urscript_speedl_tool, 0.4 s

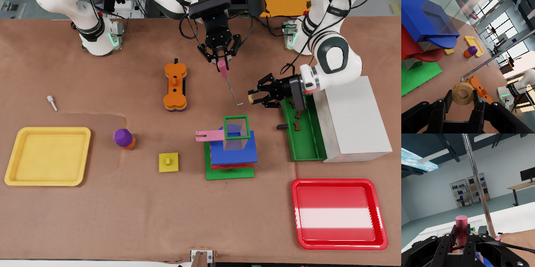R 50 601 438, 10 3 -99, -96 27 -9, 22. L 179 829 460, -92 38 -8, -36 -76 55, 42. Camera 1039, -2 93 35, 100 2 0

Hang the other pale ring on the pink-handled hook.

speedl(in_tool([0.000, 0.000, 0.000, 0.00, 0.00, 0.00]), a=5) # right
rq_move(254) # right
speedl(in_tool([0.011, -0.001, 0.012, 0.00, 0.00, 0.00]), a=5) # left
rq_move(135) # left
